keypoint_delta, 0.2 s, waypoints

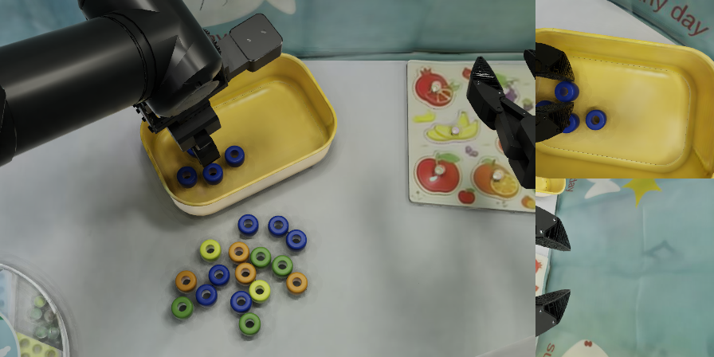R 261 633 392, -15 34 93, 99 0 16, 49. L -96 826 379, 3 99 14, 57 10 -82, 26. Camera 859, 0 93 37, 100 0 0

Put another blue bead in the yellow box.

R500500500496500499505500501 L500511501493499507503501492
